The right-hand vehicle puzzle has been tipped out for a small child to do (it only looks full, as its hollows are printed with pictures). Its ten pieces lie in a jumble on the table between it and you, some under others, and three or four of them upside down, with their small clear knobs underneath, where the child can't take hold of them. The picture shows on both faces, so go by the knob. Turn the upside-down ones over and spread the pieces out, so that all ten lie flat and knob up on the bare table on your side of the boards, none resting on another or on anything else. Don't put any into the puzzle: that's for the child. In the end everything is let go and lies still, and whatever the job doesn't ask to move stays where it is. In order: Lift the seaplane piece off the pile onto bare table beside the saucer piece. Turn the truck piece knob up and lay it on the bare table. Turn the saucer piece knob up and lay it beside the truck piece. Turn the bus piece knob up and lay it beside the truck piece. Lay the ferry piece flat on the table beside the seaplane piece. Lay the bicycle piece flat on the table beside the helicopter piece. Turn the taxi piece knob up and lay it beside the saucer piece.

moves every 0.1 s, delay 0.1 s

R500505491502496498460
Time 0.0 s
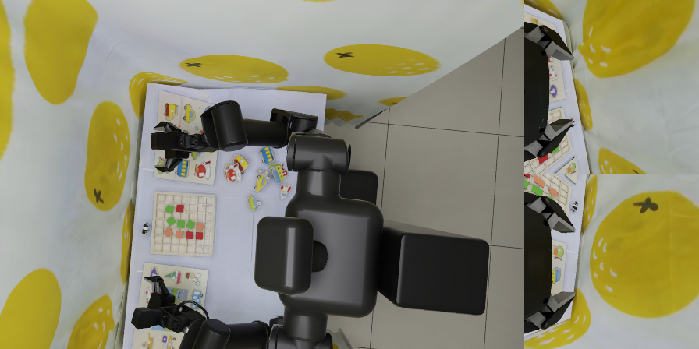C587 R419816284418557498497499600107e533813293 L410816173420556522526499597107e519815143

R501511482504492497460
R501516473506488496460
R501519470507487495460
R501515476505490496460e490492520
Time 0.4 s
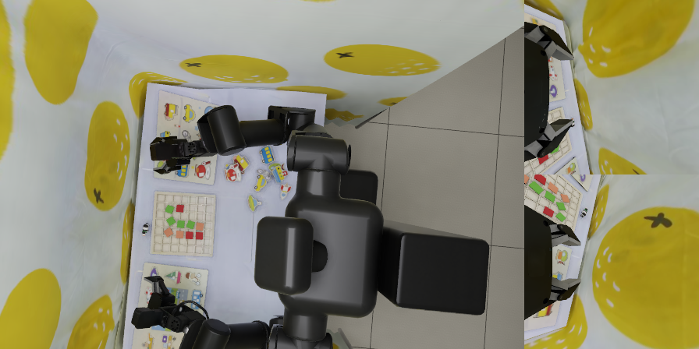C587 R420822274422562491482492598057e532811297 L410816173420556522526499597107e519815143

R501515475505489495464e487490520
R500517474507487495479
R500513477505490496491
R500513478506490496500
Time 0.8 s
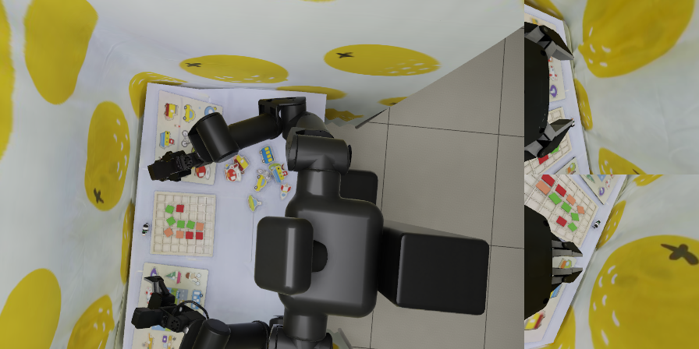C587 R420828264428568484467488594022e526807304 L410816173420556522526499597107e519815143

R501516474508486495500
R501518471508484494500e470482518
R500517473509484494500e467480516
R499514478509484494500
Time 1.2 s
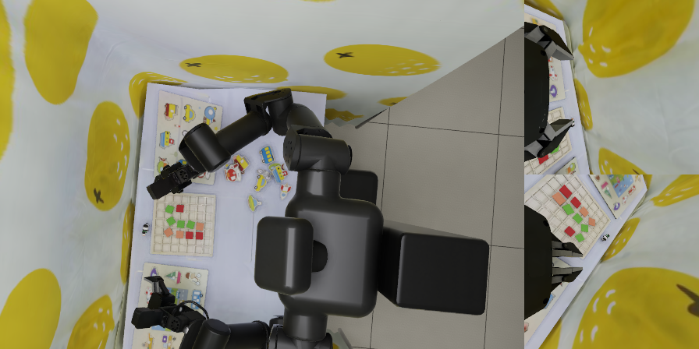C587 R421834254437574478449483584021e518803308 L410816173420556522526499597107e519815143

R500513478509484494500
R499511482509485495500
R499510484508485495500
R498505492506491497500e476480506
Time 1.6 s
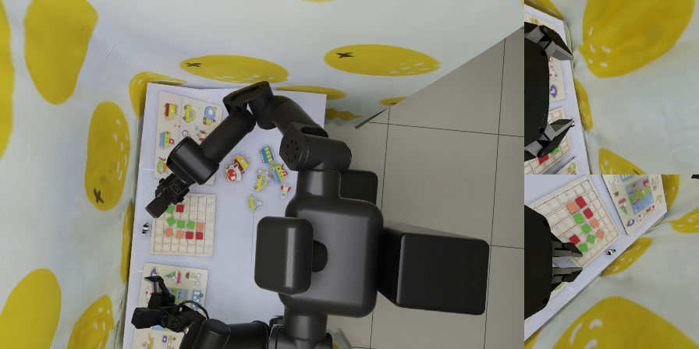C587 R422840245450582473430479568021e505796311 L410816173420556522526499597107e519815143

R498504494506491497500e477479505
R498505493506490496500
R498504494505491497500
R498503494505491497500
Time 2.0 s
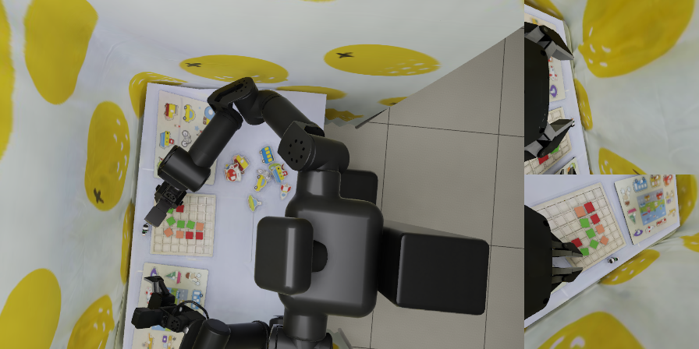C587 R422842241458587473420479556021e495788312 L410816173420556522526499597107e519815143

R499503495506490497500
R498503496506489497500e478474501
R498503495506489497500e478473499
R497503498506490497500
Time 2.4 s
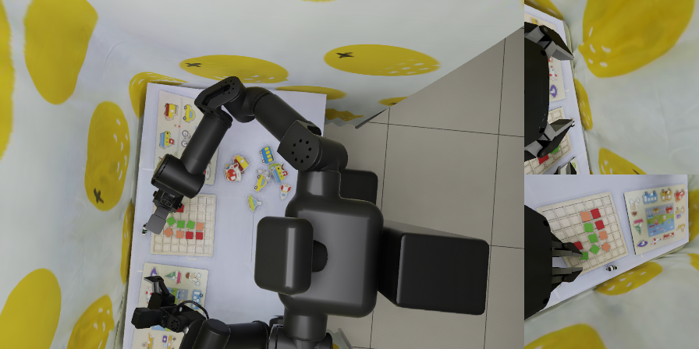C587 R423844238467591474411480542021e488780311 L410816173420556522526499597107e519815143

R498501498504495498500
hold
hold
hold
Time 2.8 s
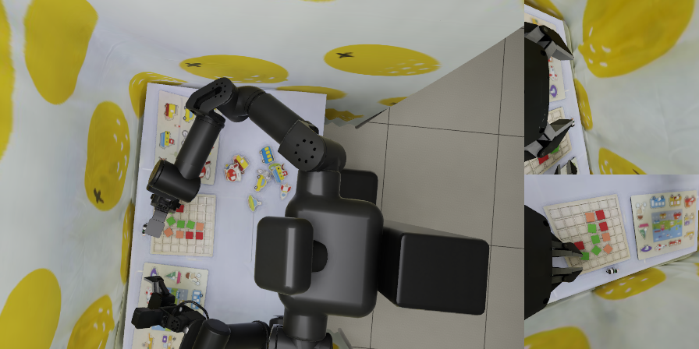C587 R422844237471593476408481535021e483775310 L410816173420556522526499597107e519815143

hold
R502500498500499500500e499498501
R509500491501495499500e496494499
R520501483502491498500e491489497
R531502477504487497500e487484494
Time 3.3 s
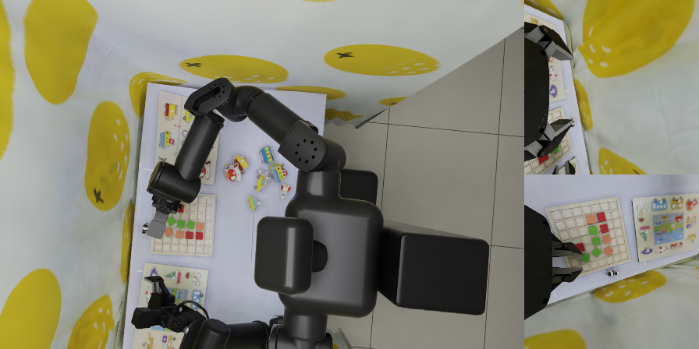C587 R426845234475594476406482530021e481773309 L410816173420556522526499597107e519815143

R539504481506484496500e484478493
R547506488509482495500e482472492
R551509502512482494500e482468491
R552511516514483493500e483465491
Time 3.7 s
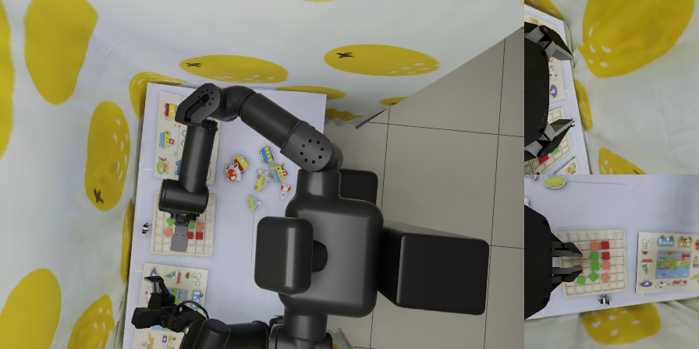C587 R445848230488598482401489505021e475763306 L410816173420556522526499597107e519815143

R551511532516486493500e485463491
R548509546518488493500e487462491
R542506556519490493500e490462492
R535501561519493493500e493464493
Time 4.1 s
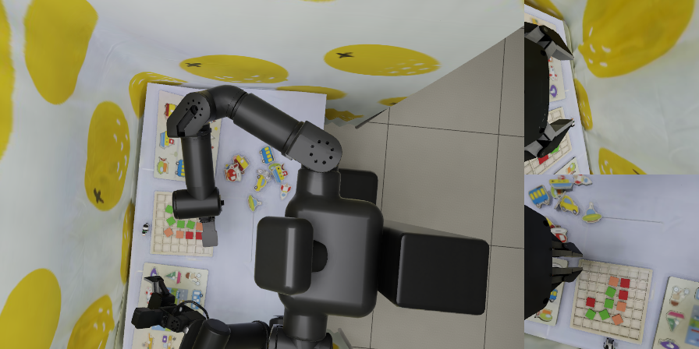C587 R464852244499600502401500489021e470751303 L410816173420556522526499597107e519815143

R529496560518496494500e495467494
R522493554515498496500e497472495
R516493542511499497500e499478497
R510495525507499498500e500487498
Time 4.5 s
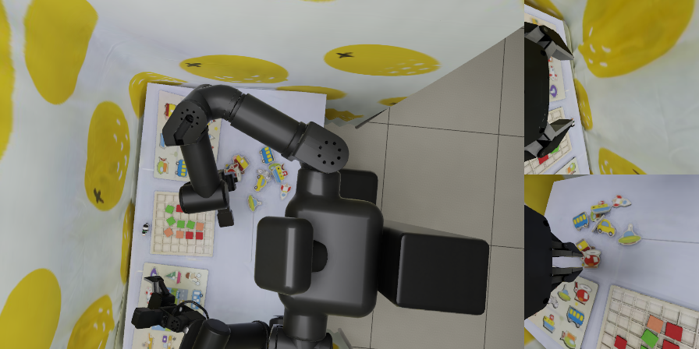C587 R475851266507596525402511485021e468739300 L410816173420556522526499597107e519815143

R504498509e500495499
R501499502
hold
hold
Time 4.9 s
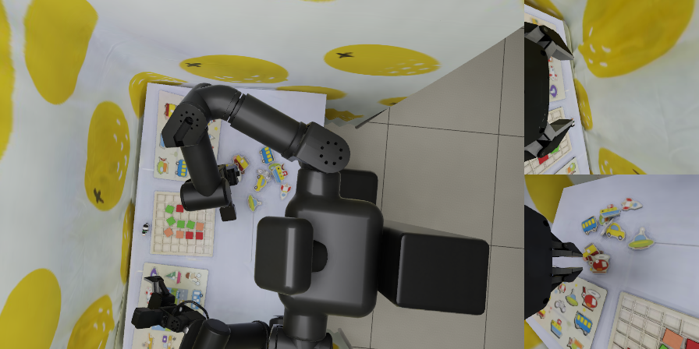C587 R476850271508595530402512485021e468737300 L410816173420556522526499597107e519815143

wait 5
R502508497
R504516495
R506522492
R507525492
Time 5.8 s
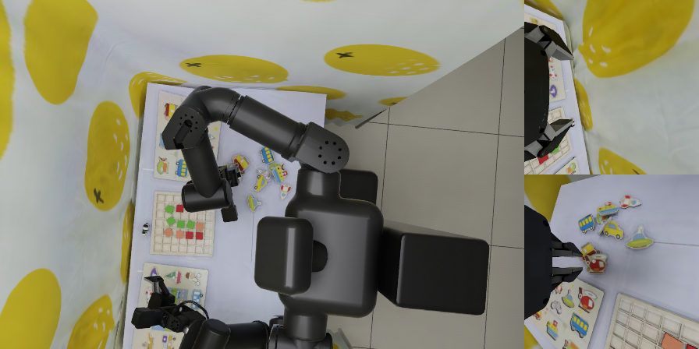C587 R478855269507595530402512485021e467741298 L410816173420556522526499597107e519815143

R506524494
R506523496
R503519499
R503515501
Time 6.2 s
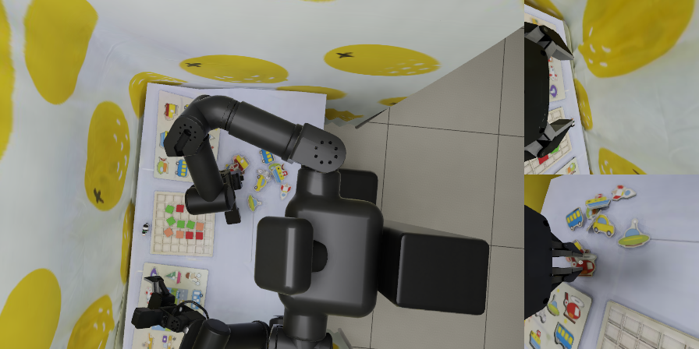C587 R480863267508595530402513485021e467748295 L410816173420556522526499597107e519815143

R501508501500500500479
R500503500500500500479
R499501499500500501489
R499501499500500501494
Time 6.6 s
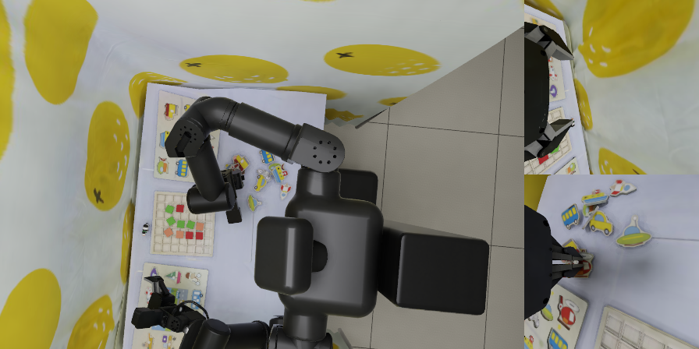C587 R480865268508595530402513485007e467750295 L410816173420556522526499597107e519815143

R499501500500500500494
R499501500500500500494
R499486499
R500471499
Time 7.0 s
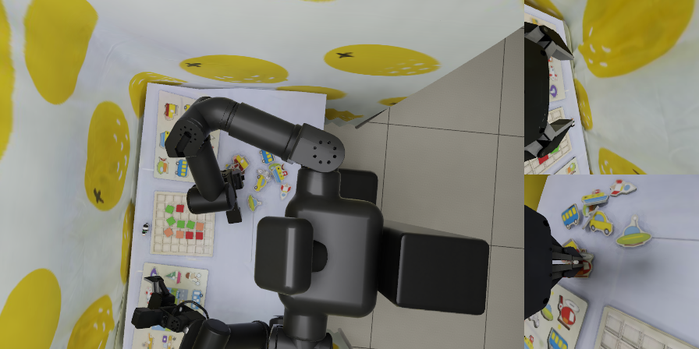C587 R480864268508595530402513485007e467749295 L410816173420556522526499597107e519815143

R497478498
R497492499
hold
hold
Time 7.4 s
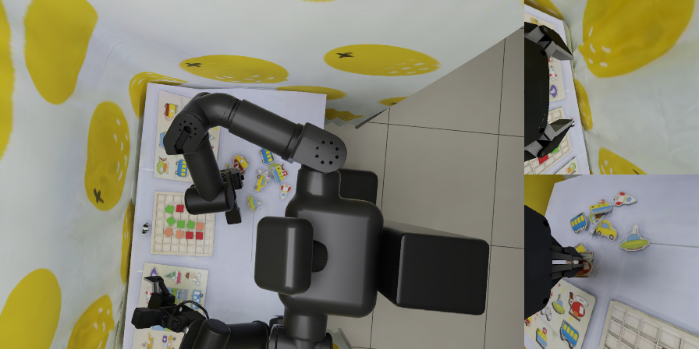C587 R480858268507595530402512485007e467745297 L410816173420556522526499597107e519815143

hold
R500501494496503501494
R499501488493506502494
R500502481490509503494
R501503476488510504494
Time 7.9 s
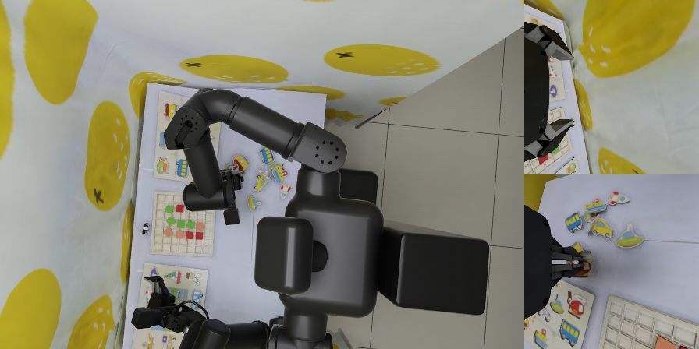C587 R479858263506598521401508491007e469746301 L410816173420556522526499597107e519815143

R502508475488511504494
R501512476488511504494
R501516486489510503494
R501517495491509503494
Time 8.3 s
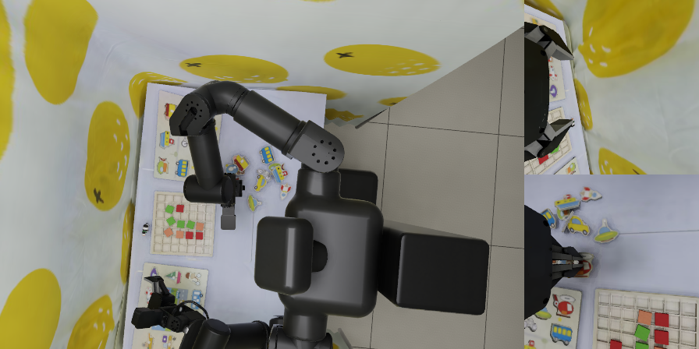C587 R479862255502600505400502503007e472750307 L410816173420556522526499597107e519815143

R502515501496505501494
R503514501
R500508500500500500516
R501504500500500500516
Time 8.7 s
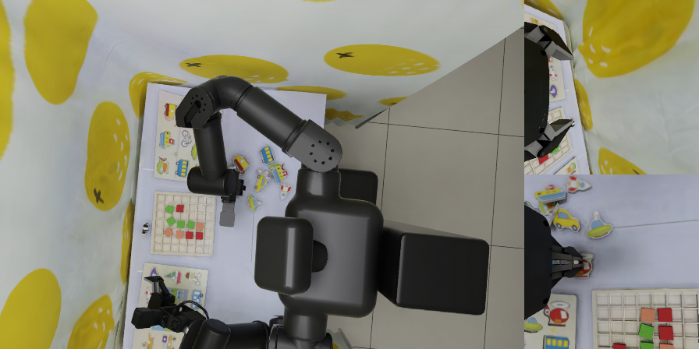C587 R479867255500600499400500509009e475754311 L410816173420556522526499597107e519815143

R500501500499500500513
hold
hold
hold
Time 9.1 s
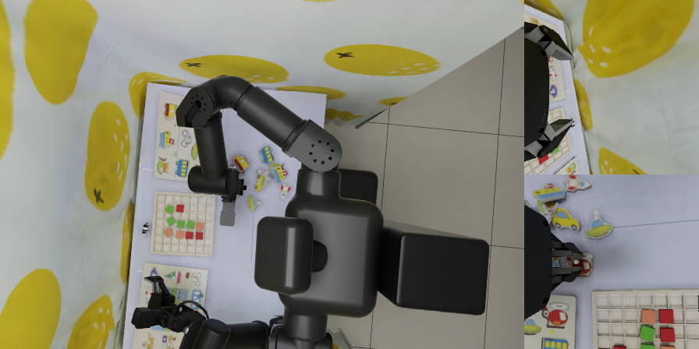C587 R479867255500600499400501509021e475754311 L410816173420556522526499597107e519815143

hold
R501489501501501500540
R501477502501501500540
R501479511502505499540
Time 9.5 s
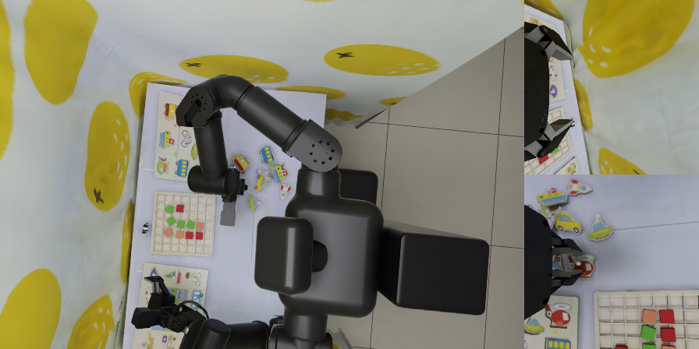C587 R480863255501600499401501510050e476753312 L410816173420556522526499597107e519815143

R503487522505511498527
R505495526507514496516
R504500524508515496507
R503502523508515497500
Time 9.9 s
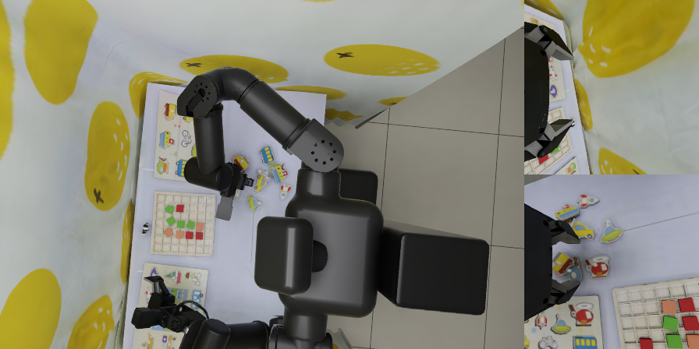C587 R483860263506600506403504525076e478750316 L410816173420556522526499597107e519815143

R504502522508515496500
R505502521508516495500
R503503519508515496500
R501503512505509498500
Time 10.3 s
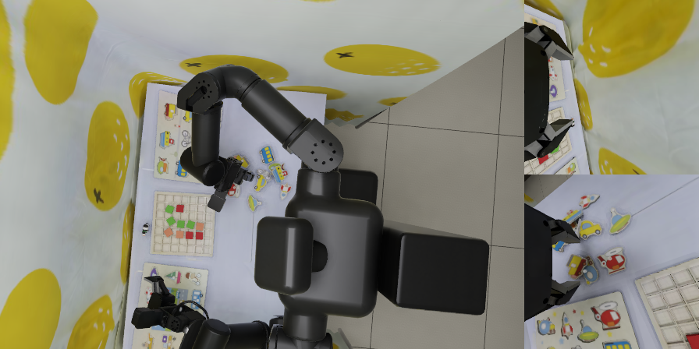C587 R485860272516597516413506549077e479751317 L410816173420556522526499597107e519815143

R501502509505509498500
R503501509506511497500
R501502509505509497500
R501501508505509497500
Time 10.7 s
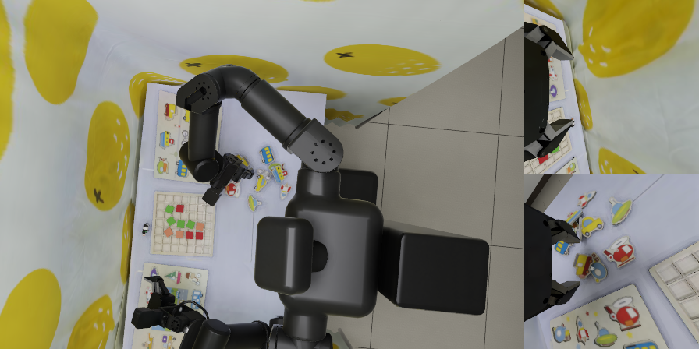C587 R486861276522596520420506560077e479751317 L410816173420556522526499597107e519815143

R501501508506511497500
R499501507505510498500
R499501507504507499500
R500501507504506499500
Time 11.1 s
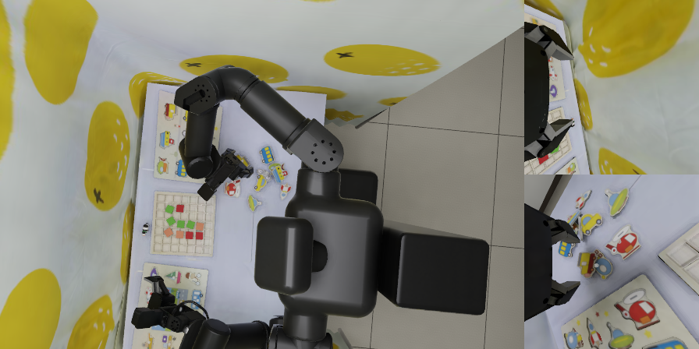C587 R487861278528593523429504570077e478751316 L410816173420556522526499597107e519815143

R500501505502504499500
R499501502
hold
hold
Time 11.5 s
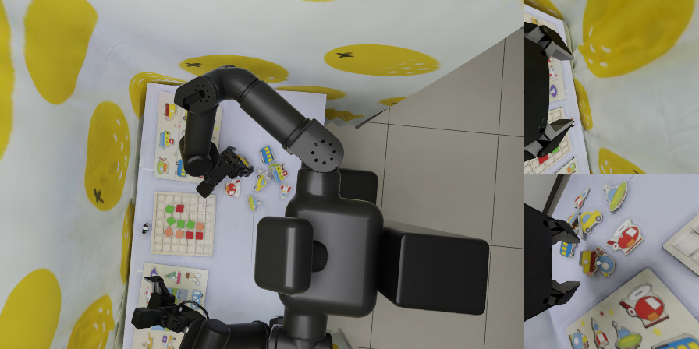C587 R487861279530593524431504573077e478752316 L410816173420556522526499597107e519815143

hold
R497505499
R495510498501500499500
R498514498
R500516499
R503515501
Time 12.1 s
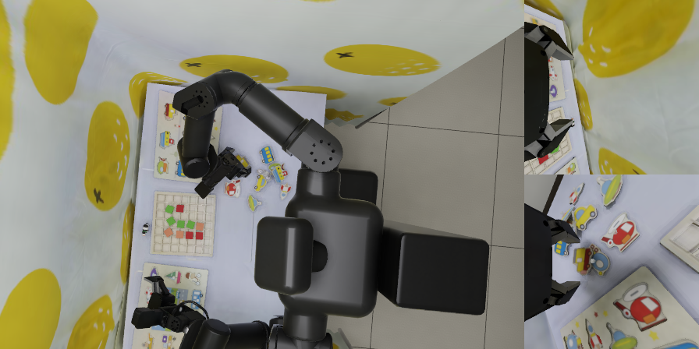C587 R486866279530592524431503573077e477754314 L410816173420556522526499597107e519815143

R504513502
R503508501500500499467
R502503500500500499467
R500500500500500500476
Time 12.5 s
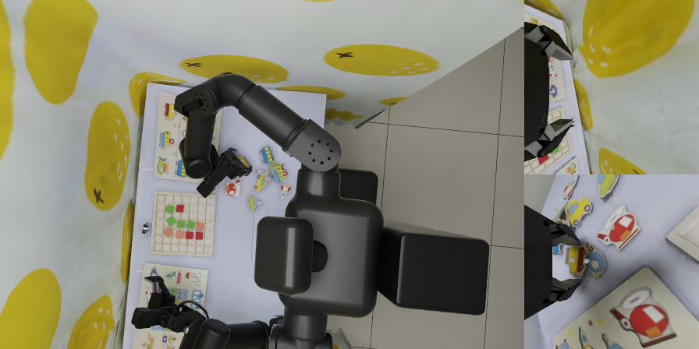C587 R486869280531592524432504573058e477756313 L410816173420556522526499597107e519815143

R501500500500500500487
R501500500500500500487
R501500500500499500487
R501485500
R501470500
R498478499
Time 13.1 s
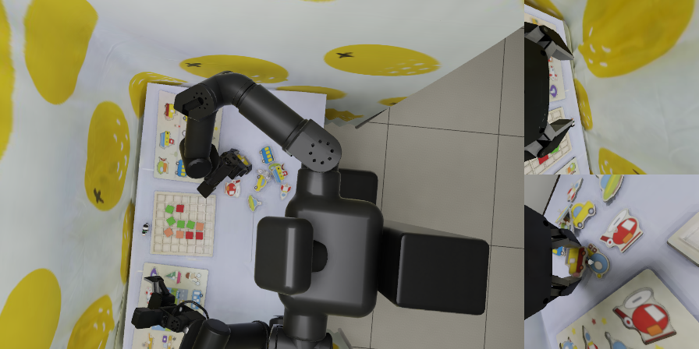C587 R487864280531592524431504573058e477754314 L410816173420556522526499597107e519815143

R498493500
hold
hold
R491492501 L508500502504501500460
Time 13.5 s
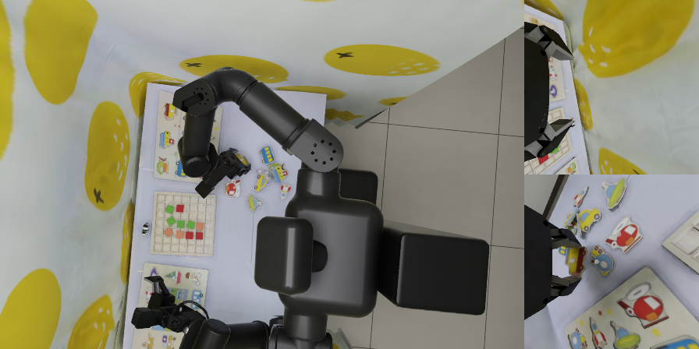C587 R486862280530592524431504572058e477751315 L410816173420556522526499597107e520815143

R481485502499500499490 L517500504507502501460
R473480493494500499490 L524501504509501501460
R472477484490499498490 L528502505509501500460
R475477482489499498490 L527502505509501500460e538495486
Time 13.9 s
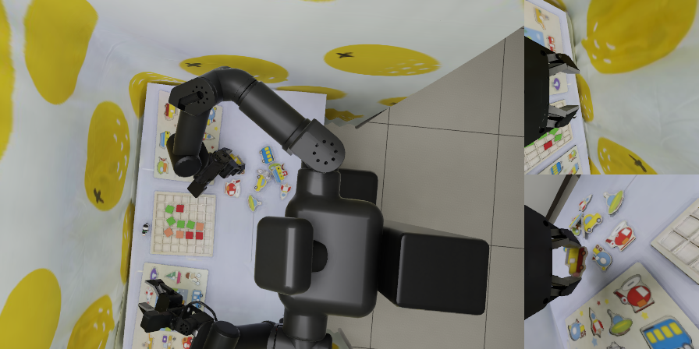C587 R479854277534592517431512571058e476748315 L418815176420552530528488595054e531815143

R481480477489499499490 L527502504509502501467e540491480
R488483471488500498490 L528505501507501500483
R491483467487499497490 L530504505508502500494
R494489479492499499490 L520502504506501500500e528488486
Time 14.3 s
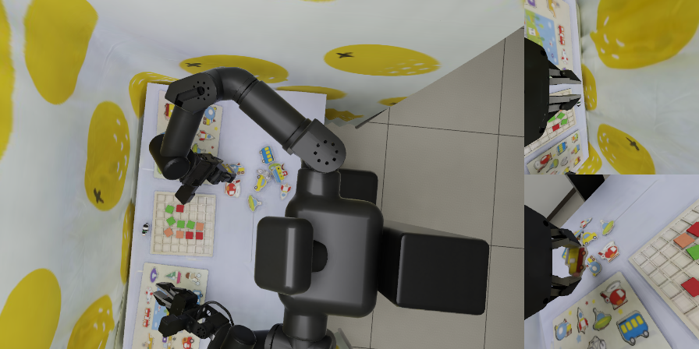C587 R474847266538593502431527567058e476745314 L429815179420546539532476592021e545812139

R495489478492499499490e495491494 L519503502505501500500e527486482
R495486471490499497490e494490492 L522502503507502500500
R492482468489498498490 L528504505508502500500
R494489480492499499490 L518503503505500500500e525483487
